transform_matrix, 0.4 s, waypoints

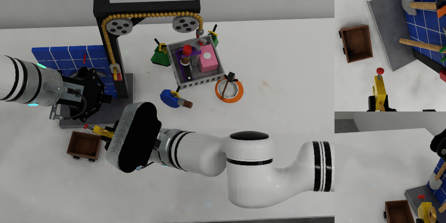R 348 148 123, 40 62 -67, 90 -42 15, 12. L 393 147 189, 23 -49 -84, 88 -25 39, 0. Camera 102 53 794, 39 -2 -92, -6 -100 0
right matrix: 0.190 0.897 0.399 0.348 0.663 -0.417 0.622 0.148 0.724 0.147 -0.674 0.123; gripper: 0.012
left matrix: 0.407 0.884 0.231 0.393 0.832 -0.254 -0.494 0.147 -0.378 0.393 -0.838 0.189; gripper: 0.000

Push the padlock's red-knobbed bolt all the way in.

right matrix: -0.253 0.802 0.541 0.366 0.837 -0.100 0.539 0.166 0.486 0.589 -0.646 0.134; gripper: 0.000
left matrix: 0.856 0.431 0.285 0.411 0.516 -0.678 -0.524 0.179 -0.033 0.595 -0.803 0.188
